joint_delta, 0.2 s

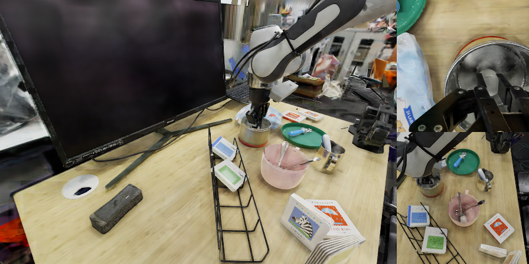R joints -1 36 -9 -98 2 131 -8, 640 -123 64, -9 -7 -99, 2 100 -7, 20. Camera 372 522 439, 57 -63 -53, -73 -68 3

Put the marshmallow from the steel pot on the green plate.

R500461492490499469512501
